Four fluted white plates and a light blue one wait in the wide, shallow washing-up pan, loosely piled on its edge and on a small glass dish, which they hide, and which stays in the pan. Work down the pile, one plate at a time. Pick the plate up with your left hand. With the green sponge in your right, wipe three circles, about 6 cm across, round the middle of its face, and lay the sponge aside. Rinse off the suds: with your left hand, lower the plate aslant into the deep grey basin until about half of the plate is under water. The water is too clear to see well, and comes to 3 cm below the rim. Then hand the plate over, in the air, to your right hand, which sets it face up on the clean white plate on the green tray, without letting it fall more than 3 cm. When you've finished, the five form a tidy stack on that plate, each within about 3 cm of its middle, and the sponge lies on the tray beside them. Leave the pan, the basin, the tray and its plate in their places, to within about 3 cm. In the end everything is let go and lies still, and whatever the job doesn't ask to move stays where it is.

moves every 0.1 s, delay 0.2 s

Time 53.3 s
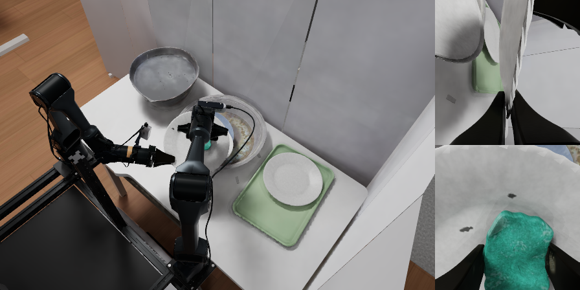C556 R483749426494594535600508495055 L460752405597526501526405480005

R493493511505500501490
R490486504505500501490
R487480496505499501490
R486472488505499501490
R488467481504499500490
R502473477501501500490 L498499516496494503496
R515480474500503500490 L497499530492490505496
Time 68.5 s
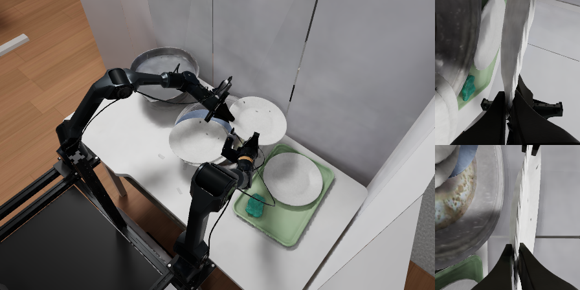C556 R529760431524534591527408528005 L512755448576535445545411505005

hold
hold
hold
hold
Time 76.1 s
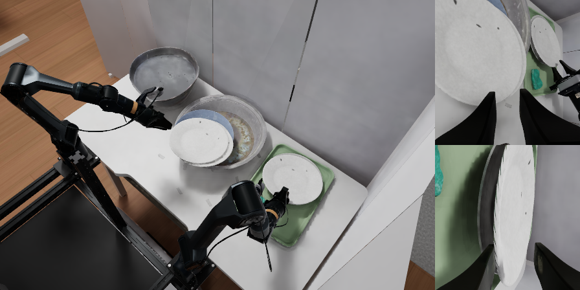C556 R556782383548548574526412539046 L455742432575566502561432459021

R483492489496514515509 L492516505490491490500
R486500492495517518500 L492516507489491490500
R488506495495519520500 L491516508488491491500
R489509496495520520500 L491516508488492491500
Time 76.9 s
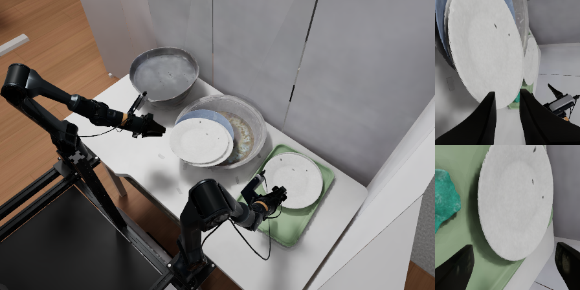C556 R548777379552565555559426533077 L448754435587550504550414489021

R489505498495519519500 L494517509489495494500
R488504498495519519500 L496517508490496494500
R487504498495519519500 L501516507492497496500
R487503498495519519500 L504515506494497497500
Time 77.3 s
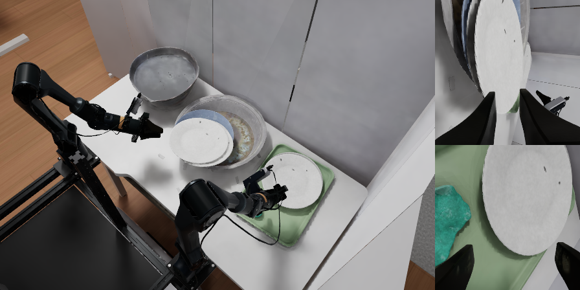C556 R546778380548577542577440523077 L446759438590544504544410504021

R486503498495519519500 L508514504497498498500
R484502499495518519500 L510514503
R483503499495518519500 L507510504
R482504498495517520500 L505505504
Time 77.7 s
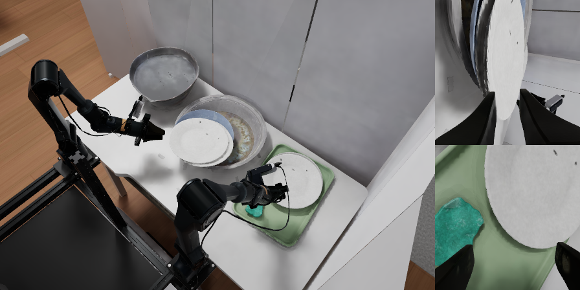C556 R543778381540586530589456508077 L447764439591541503540409511021

R481506498494518521500 L503501504
R481506498494517521500 L502501503
R480507499494517521500 L502501503
R480507498494516521500 L502501503
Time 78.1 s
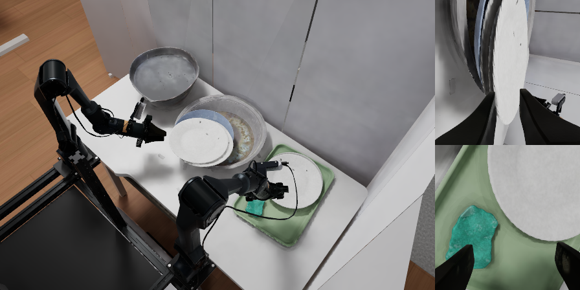C556 R540778382528594521596473491077 L448766439591541503540409512021

R479513499494516520500 L502501503
R481517499494514518500 L501500502
R484516498495510514500
R488514497497505509500
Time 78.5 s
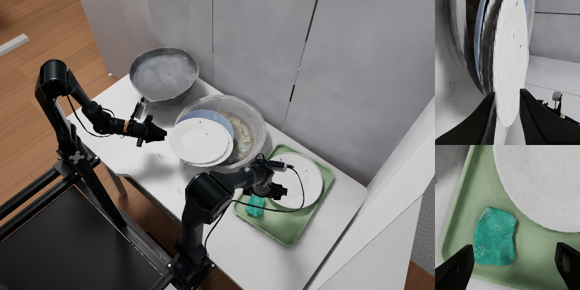C556 R536780383513598513596491474077 L448766440591541504540409511021

R491513497498502505500
R493512496498501504500
R494513496498501503500
R493514495498500503500
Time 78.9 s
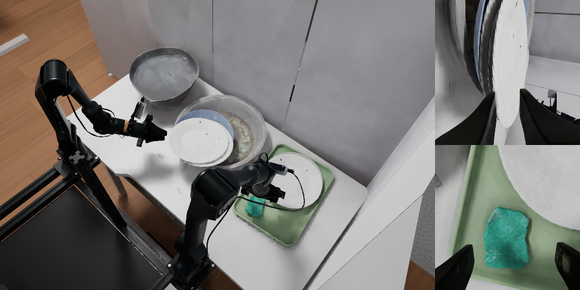C556 R534784384506599511595498468077 L449766440591541504540409511021

R492514495498500503500
R492513495498500503500
R493510495497500503500
R493507495497500503500
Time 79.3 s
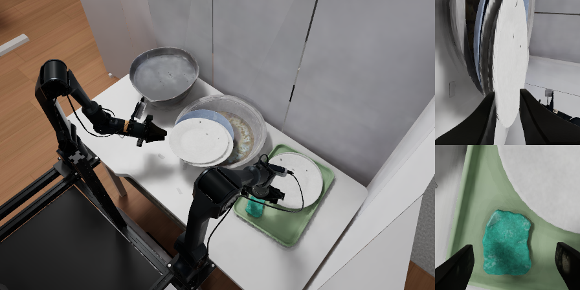C556 R534786384506599511595498468077 L449766440591541504540409511021

R493505495498500503500
R493504495498500502500
R493504495498500502500
R494503496
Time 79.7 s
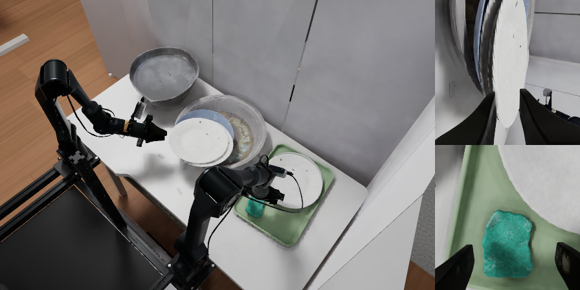C556 R534788384506599511595498468077 L449766440591541504540409511021

R496502497
R497501498
R498501498
R498501499
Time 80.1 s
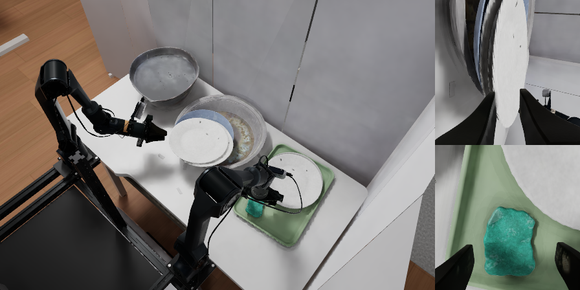C556 R533788383505599510595499467077 L449766440591541504540409511021

R498500499
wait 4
R498505498500501500500 L501504499
R495509496500503500500 L502508499
R496515496 L503511499
R500519500 L503512498
R503520502 L506508498
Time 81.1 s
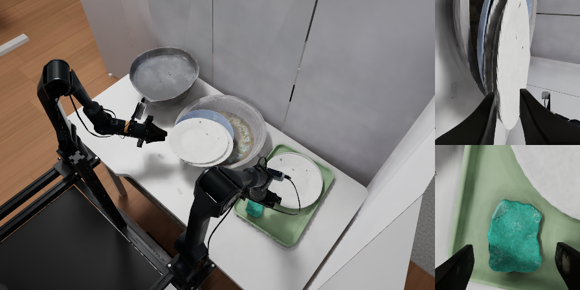C556 R531790381503600508594500466077 L449768440591541505541409511021

R504518503 L507504498
R504514503 L507502499
R503508503 L508501499
R503503503 L509501499
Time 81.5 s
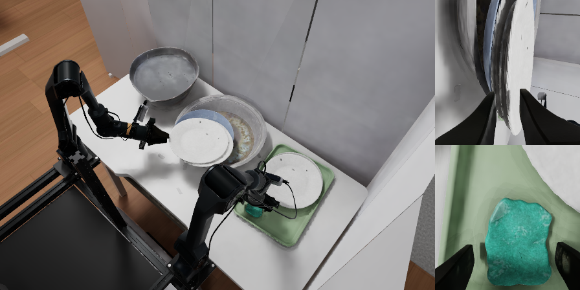C556 R530796380503600508594500465077 L450770440591541505540409511021

R503501503 L508501499
R503501503 L507503499
R503501502 L507504499
R503500503 L507504499
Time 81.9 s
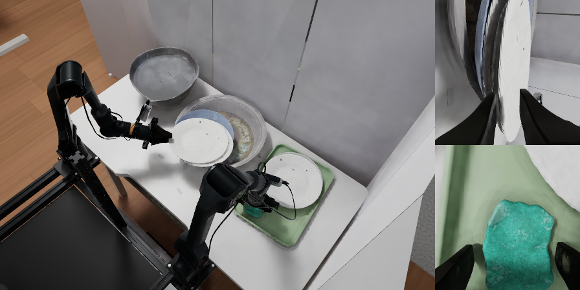C556 R530798381503600508594500465077 L453770440592539505539408511021

R502500502 L504504499
L502504499
R501500501500500500463 L501504499500500501479
R500500500500500500463 L500503499500500501479
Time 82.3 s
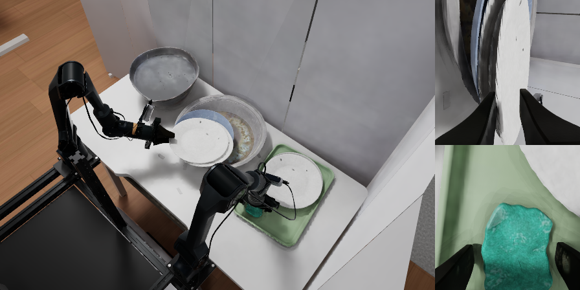C556 R531798381504600509594499465077 L455770440592540505539409511021

R500500500500500500477 L500502498500501501493
R500499500500500500484 L500501498500501500495
R500499500500500500484 L500501499500501500495
R500500500500499500484 L500500499500501500495
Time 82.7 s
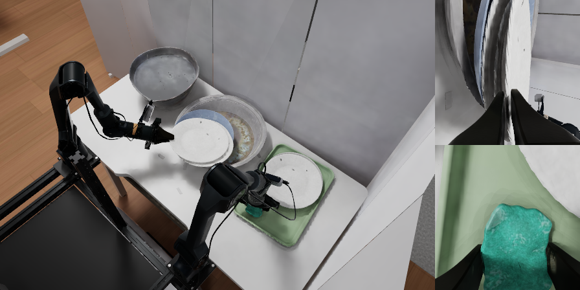C556 R531798381504600509593499465057 L455771440591540505540409511006

hold
hold
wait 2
R500490500 L501495499
R500481500 L501490499
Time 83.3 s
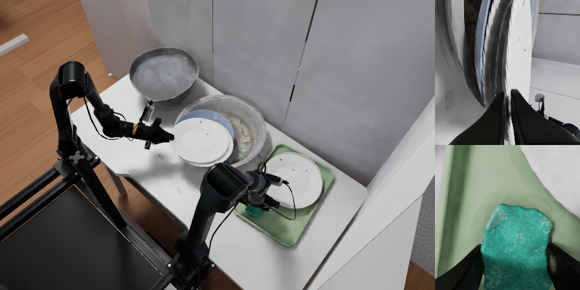C556 R531798381504600509594499465056 L455771440591541505540409511006

R500468500 L500484500
R501457500 L500478499
R501465501 L502480500
R498464501501499499490 L503478500
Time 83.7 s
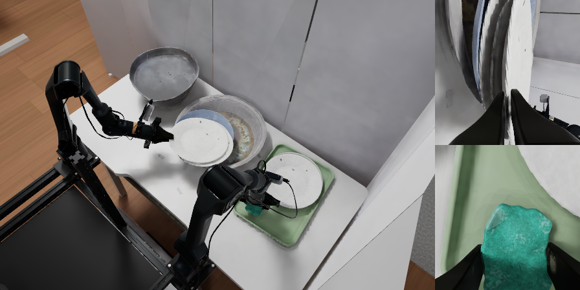C556 R531793381504600509594500465056 L455769440590543504542410510006

R495461501501497499490 L503476500
R493454502502495499490 L502473500
R489453502503493498490 L503474497500501497495
R486453502504491498490 L503476496501502497495
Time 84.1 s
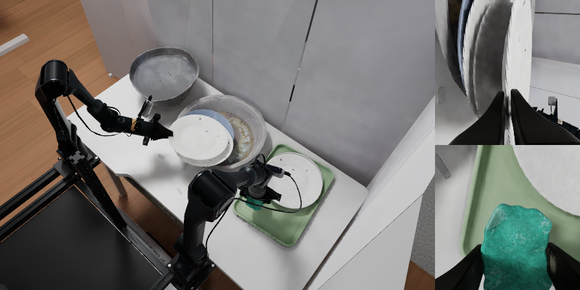C556 R530779382504599511595500467056 L455763440590543504542410510006

R484454503504490498490 L504478494502502497495
R489467503503493499490 L504483495502502497495
R487468504504493499490 L504485493503503496495
R484465505504492499490 L505485491505505496495
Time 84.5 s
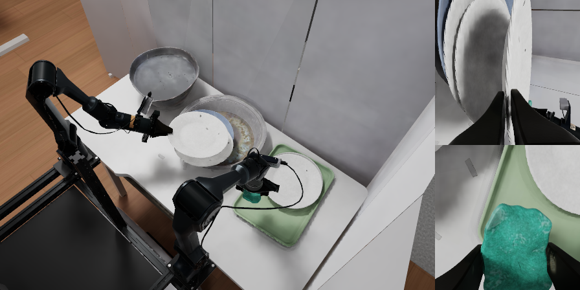C556 R526768382504599514597499476056 L455759439590543503542410508006

R481458507505490498490 L506483489507506496495
R486468506504493499490 L505485492506505496495
R482472509505492499490 L505486491506505496495
R478472514505490499490 L505487490506506495495
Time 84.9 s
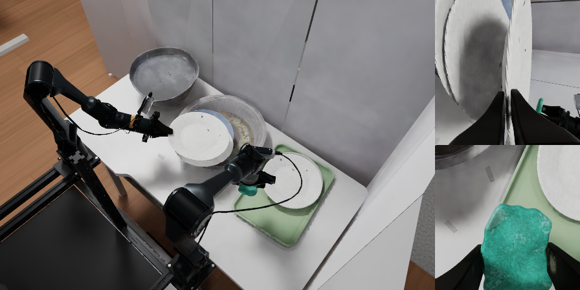C556 R521757384504598518599499484056 L456757437591542501542409502006

R472468517506488499490 L506486488507507495495
R480475512505492499490 L505486491506505495495
R479480515505492499490 L506485490506505495495
R475482520505490499490 L506485490506505494495
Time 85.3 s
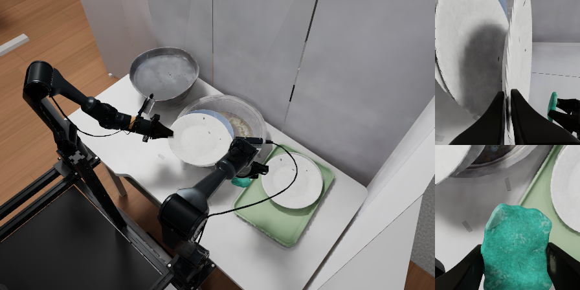C556 R514750388502597523600499495056 L456756434591542498541409494006

R469480526506488499490 L507485488507506494495
R477484518505492500490 L506486492505504495495
R477487519505493500490 L506485492505505495495
R474489522505493501490 L506485491505505495495
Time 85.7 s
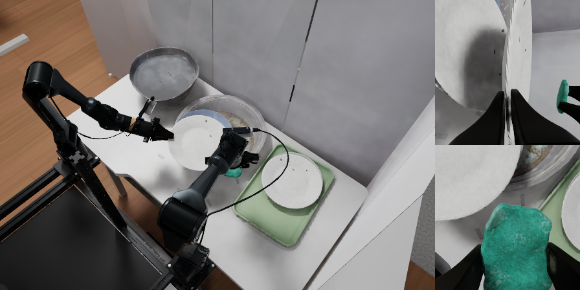C556 R506745395500596528600498508056 L457755431591541495539409485006

R469488528506491500490 L506486489507506495496
R479491522505494500490 L505487490505505495495
R480494523505494500490 L504487492505504495496
R480496523504494500490 L504488493504504495496
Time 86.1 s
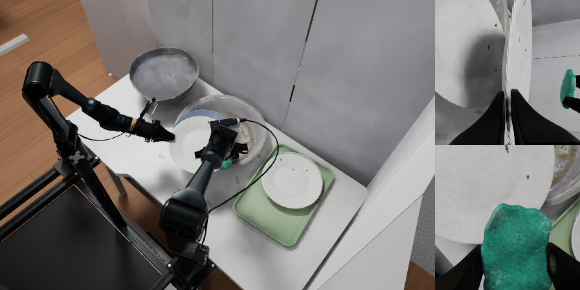C556 R497743401496595531598498518056 L459754428592539492537410478006

R480497524505495500490 L504488492504504495496
R482497522505496501490 L504487493503503495495
R487496518504497500490 L504487494503503495495
R490496515503498500490 L504487495502502495495
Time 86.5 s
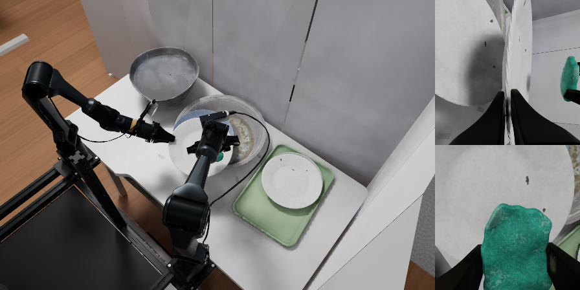C556 R491743408494594534597497526056 L459754426592539490535411472006

R491496513503498500490 L504488495502502496496
R493497512503499500490 L504488496501502496496
R493497511503499500490 L504488496501502496495
R494496511503499500490 L504489496501501496496
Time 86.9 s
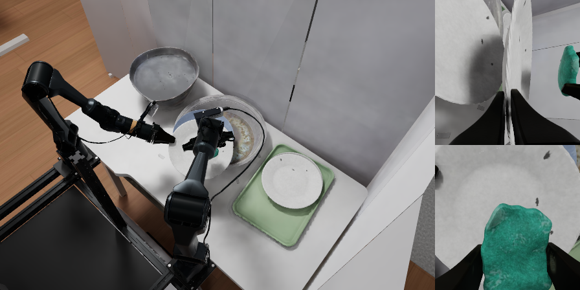C556 R487743411492593535595497530056 L459753425592539489534411469006

R494496511503499500490 L503489497501501496496
R494496511503499500490 L503489497501501496496
R496496509 L503490499500500496496
R498496507 L503490499500500496496
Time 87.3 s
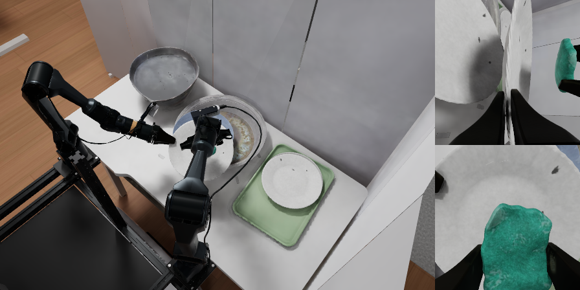C556 R485743413491593536595497532056 L459753424592538488533411467006

R500496505 L503490499500500496496
R500496505 L503490499500500496496
R500497504 L503490499499500497496
R500498502 L502491500499500497496
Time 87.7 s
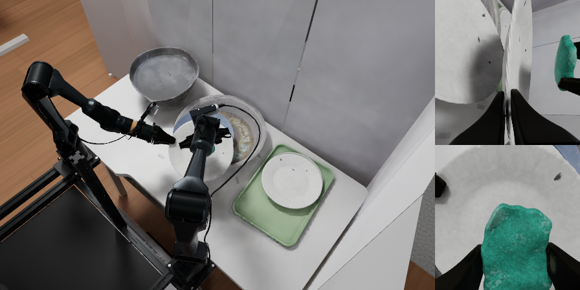C556 R484743414491593537594496533056 L459753424592538487532412466006

L502493500
L500497500
hold
hold
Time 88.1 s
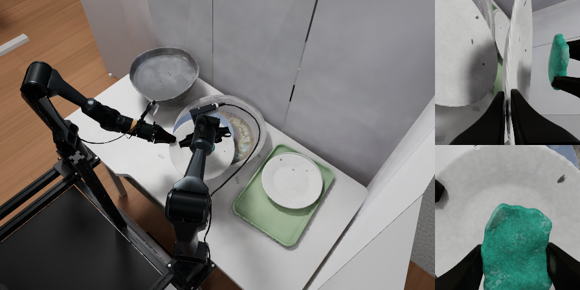C556 R484743415491592538595496532056 L460750424593536487530411466006

hold
hold
R498508497
R497515494
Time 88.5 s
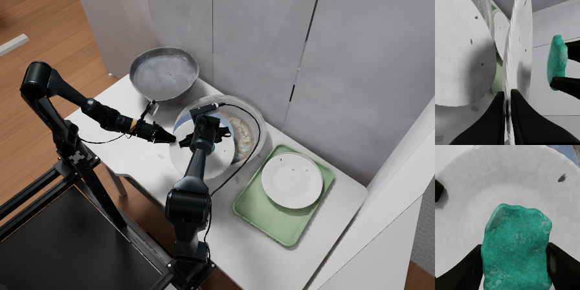C556 R484743415491592538595496532056 L460750424593535487530410467006

R495524490
R494526488
R495520490
R496515492
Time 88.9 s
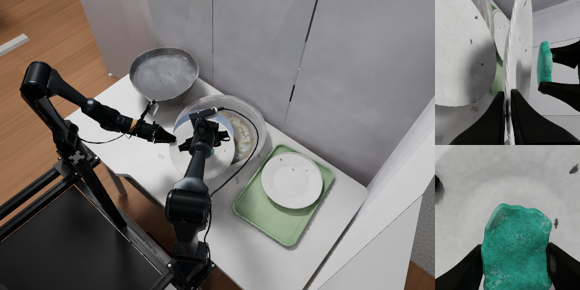C556 R483748414491592537595496532056 L460750424593535487530410467006

R496512493
R497511493501499500490
R497509494
R497508495
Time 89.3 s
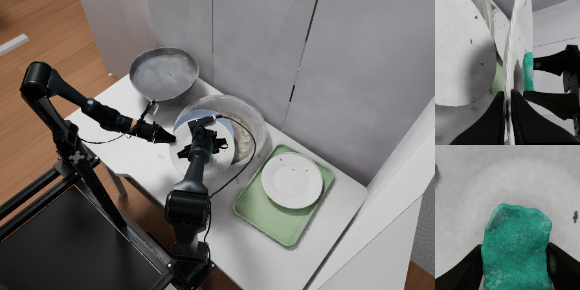C556 R482755411491592537595496532056 L460750424593535487530410467006

R498507495
R498507496
R497508495
R498507495
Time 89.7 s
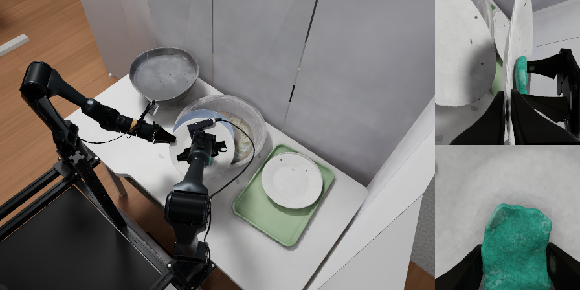C556 R481757411491592538595496531056 L460750424593535487530410467006

R498506495
R498504495
R499504494
R499504494
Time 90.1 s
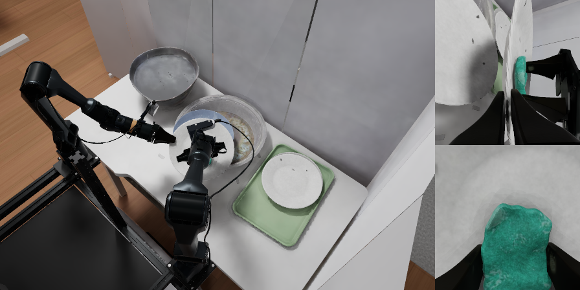C556 R481758411491592539595496531056 L460751424592536487530411467006

R499504494
R499503495
R499503496
R499503496
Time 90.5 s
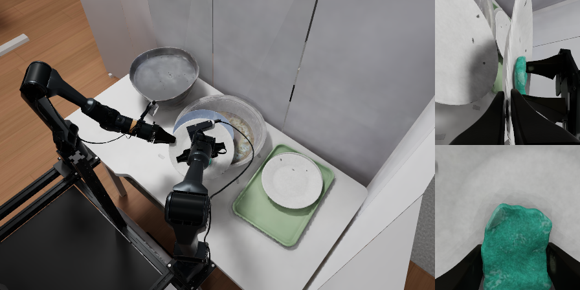C556 R481758411491591539595496532056 L460751424592536487530411467006

R500502497
R500502498
R500501498
hold
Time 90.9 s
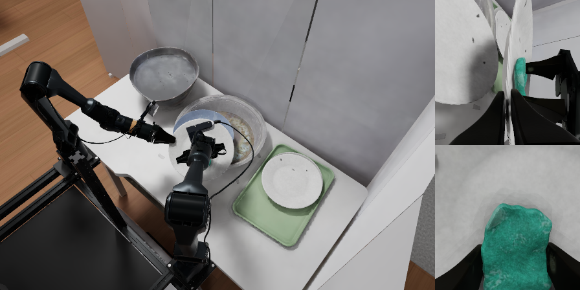C556 R481758410491592539594496533056 L460751424592536487530411466006

hold
R513501500
R526502502
R531499512
R532495523
R522492533 L501498499
R513488539 L501499497
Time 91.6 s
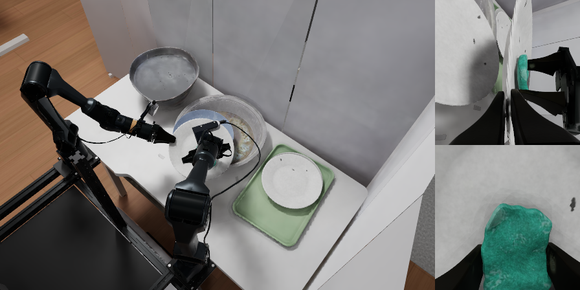C556 R486758411489592537594498533056 L460751424592537488531411467006

R497487539503501498490 L501499496
R486486536503501498490 L501499496
R474489524503501499490 L500499496
R467493513 L500499496
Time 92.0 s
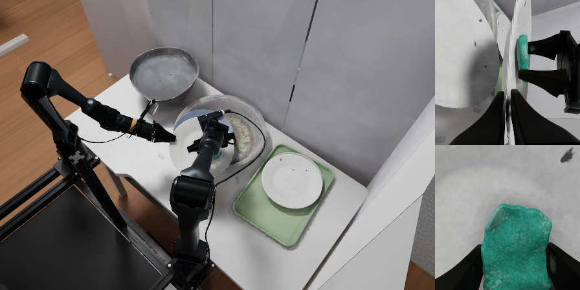C556 R488756420489593536594498534056 L460751425593536489531410468006

R467499497 L500500497
R470502487
R482506477
R493509472 L501498502
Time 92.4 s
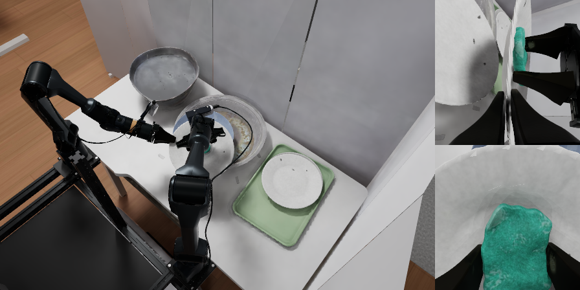C556 R479755422490593536594496534056 L460751424592536487531411468006

R509510473 L501499504
R521511476 L501499505
R531509487 L501499505
R538506497 L501499504
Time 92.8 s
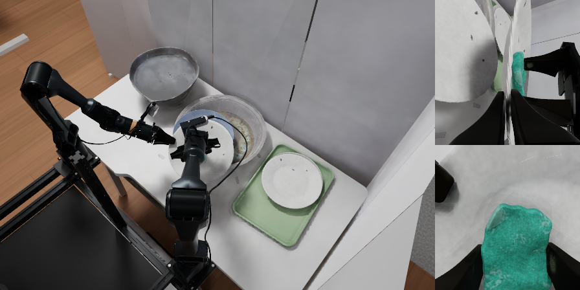C556 R476757413490592538594496534056 L460751422592536486530411465006

R537500512 L501499503
R533497522
R520493532
R512490538 L499500497
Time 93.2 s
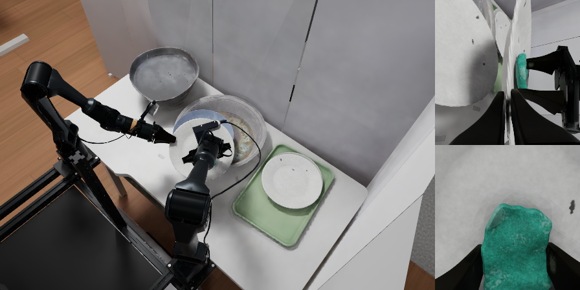C556 R486758411489592538594498534056 L460751424592536488530411467006

R497488538 L499501495
R486486535503502498490 L499501495
R474489524503502499490 L499501495
R467493513 L499501495
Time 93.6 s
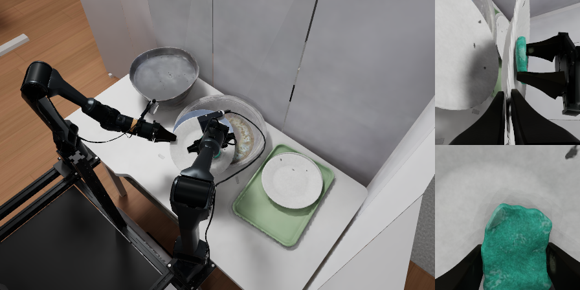C556 R488756420489593536594498535056 L460751425593536489531410469006

R468498498 L499501497
R470502488
R482506478
R493509472 L500499503
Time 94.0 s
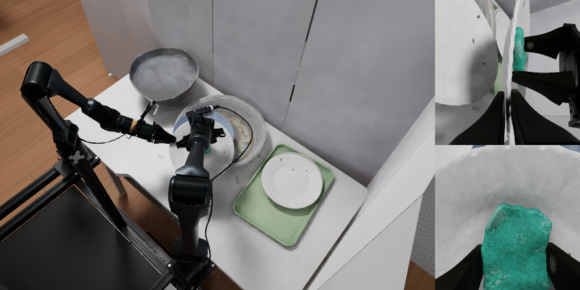C556 R479755422490593537594497534056 L460751424592536487530410468006

R509511473 L501499505
R521511476 L501499506
R531508487 L501499505
R538506497500500499490 L501499504
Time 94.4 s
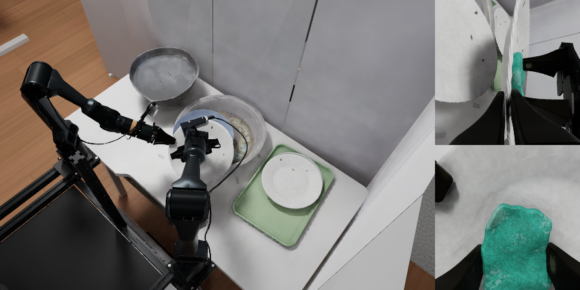C556 R476757413490592538594496534056 L460751422592536486530411465006

R536501512 L500499503
R533497522
R520492532
R511488539 L499500497
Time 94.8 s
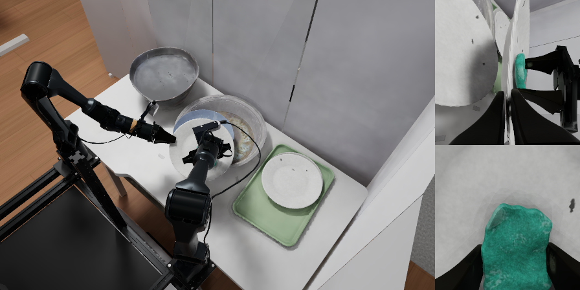C556 R486759411489592538594497534056 L460751424592536487530411466006

R497487538502501499490 L499500496
R486486536503502499490 L499501495
R474490524503502499490 L499501495
R466493513503502500490 L499501495
